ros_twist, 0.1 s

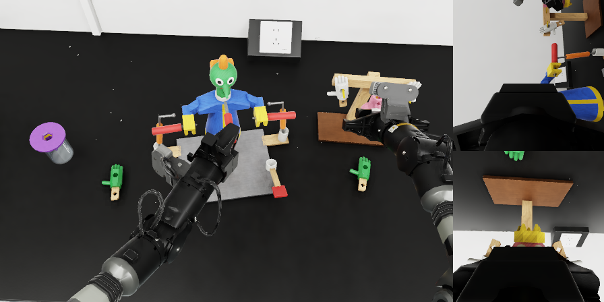R 599 -336 143, 78 -5 -63, 5 100 -2, 49. L 495 -30 241, 85 -52 -1, -1 1 -100, 13. Camera 135 -4 824, 49 -2 -87, -3 -100 1

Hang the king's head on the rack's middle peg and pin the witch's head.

right_twist: {linear: {x: 0.035, y: 0.000, z: -0.007}, angular: {x: 0.00, y: 0.00, z: 0.00}}
right_gripper: {position: 0.007}
left_twist: {linear: {x: 0.000, y: 0.000, z: 0.000}, angular: {x: 0.00, y: 0.00, z: 0.00}}
left_gripper: {position: 0.000}
